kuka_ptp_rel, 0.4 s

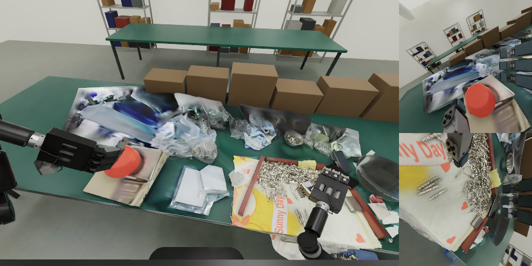R joints 83 -63 -108 -68 93 -78 -65, 435 -545 126, 9 -15 -98, -18 97 -16, 114, tips -113 -42 144, -163 -174 128, -136 -195 128, -109 -214 123. L joints -92 -43 -143 114 -106 -125 -64, 478 410 385, 90 30 -33, 31 -95 -2, 114, tips -112 41 144, -161 174 130, -136 197 129, -109 215 122. Torso joints 104. Base. Camera 42 0 884, 72 -1 -70, 0 -100 1

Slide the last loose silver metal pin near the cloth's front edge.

END
